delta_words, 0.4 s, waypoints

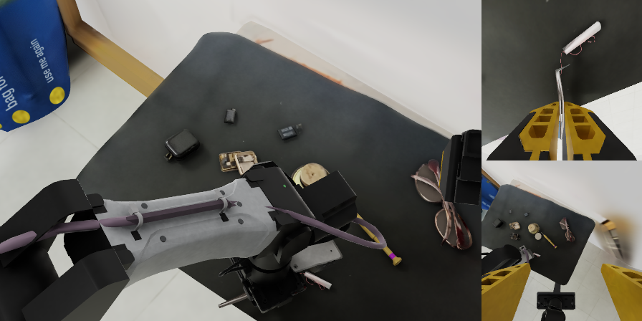R 263 510 262, 8 88 46, 99 -1 -14, 94. L 30 790 242, -2 100 -2, 45 -1 -89, 5. Camera 819, 0 88 48, 100 0 0

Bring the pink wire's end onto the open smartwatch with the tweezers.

R right 0 L right 13 up 49 tipaway 1 ccw 2 tipright 1 close 5
